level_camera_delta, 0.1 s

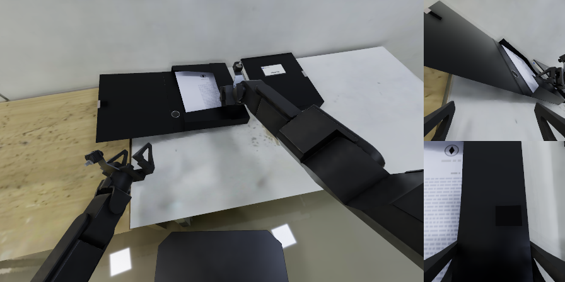R 65 547 513, -30 78 55, 95 18 25, 72. L -231 497 259, 13 18 97, 88 -48 -3, 99. Base. Camera 575, -1 86 50, 100 1 0

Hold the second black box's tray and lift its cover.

R500498501501500500486 L500500500500500500501 B500500500
